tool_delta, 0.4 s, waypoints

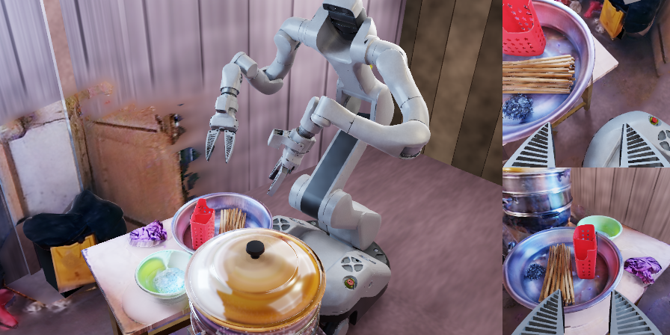R -120 1072 1629, -15 59 -79, -98 0 18, 60. L 72 1132 1550, -44 90 4, 10 0 100, 86. Base. Camera 1274, 0 56 83, 100 0 0

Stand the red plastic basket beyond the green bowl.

R500500500500500500501 L500500500500500500499 B519507501
